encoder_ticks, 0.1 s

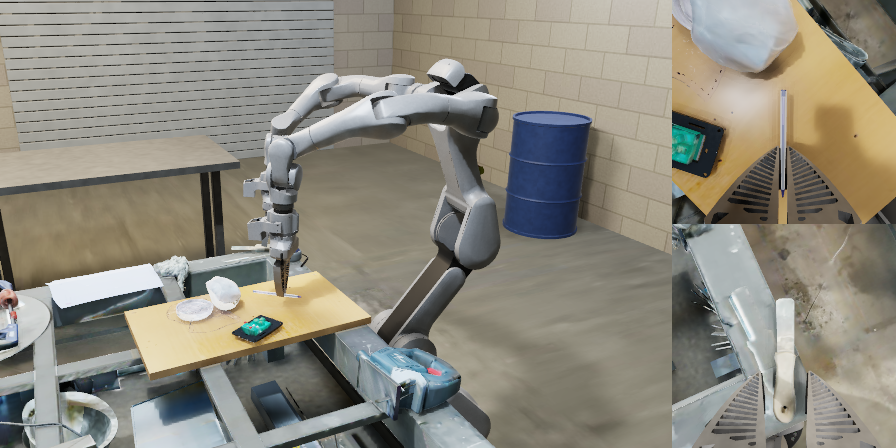R joints 25 -64 -118 -102 154 -26 -59, 501 -307 29, 14 -5 -99, -32 -95 0, 56. L joints -33 16 132 -61 -116 62 -5, 571 143 48, 4 -3 -100, -59 -81 0, 6. Camera 984 1676 823, -33 -88 -34, -94 35 0
2335,1318,707,884,3797,1750,1380,56,1674,2232,3549,1359,723,2758,1987,6

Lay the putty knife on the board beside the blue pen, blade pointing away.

2323,1322,704,883,3786,1764,1389,55,1635,2253,3579,1250,913,2686,1835,0
